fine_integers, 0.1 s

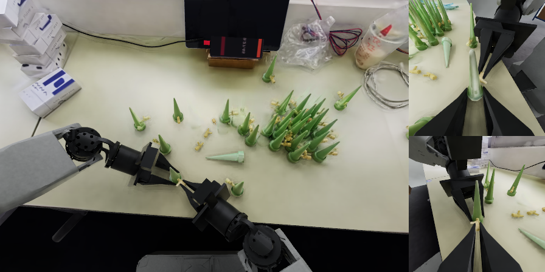R 369 12 28, 62 72 -32, 75 -66 -1, 8. L 393 45 14, -22 -83 -51, -97 26 0, 28. Camera 263 -30 530, 43 -1 -91, -1 -100 0
36889,1176,2810,-20197,-9093,-14446,785,39332,4509,1366,13382,-17500,7701,2797

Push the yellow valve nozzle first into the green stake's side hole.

37055,1197,3167,-20941,-9869,-13400,0,39459,4591,1433,13441,-17496,7746,0
